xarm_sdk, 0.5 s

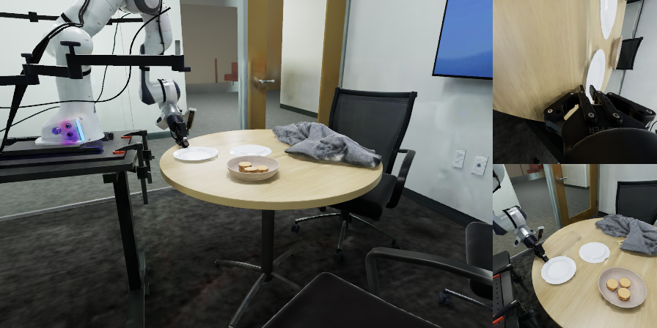R 381 121 21, 26 -77 -58, 17 -56 81, 20. Camera 326 -1248 415, 22 91 -34, 97 -24 0
arm.set_servo_cartesian([380.8, 121.1, 21.1, 125.6, -0.5, 18.0])
arm.set_gripper_position(195)

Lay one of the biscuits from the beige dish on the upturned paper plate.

arm.set_servo_cartesian([390.1, 114.4, 102.0, 135.5, -5.0, 5.6])
arm.set_gripper_position(610)
